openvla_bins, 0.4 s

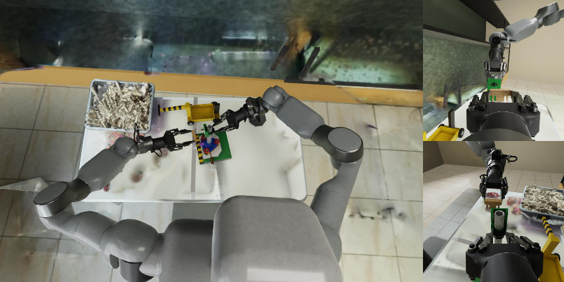R 13 -55 1193, -79 40 46, -29 -91 29, 31. L -85 -21 1154, 96 -21 19, 27 89 -36, 49. Camera 1388, 1 -31 -95

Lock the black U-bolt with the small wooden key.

128 128 128 128 128 128 0 154 115 130 140 141 134 18
